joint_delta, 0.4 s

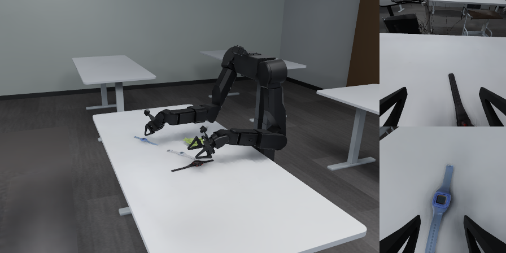R joints -33 -9 10 -60 10 -61 57, 555 -218 59, 43 -50 -75, -76 -65 0, 60. L joints -5 -4 2 105 6 1 -32, 444 227 99, 93 0 -36, 1 -100 3, 99. Camera 1017 1669 801, -34 -88 -34, -93 36 0

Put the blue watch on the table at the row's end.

R480506476551441516429502 L500500500500500500500499
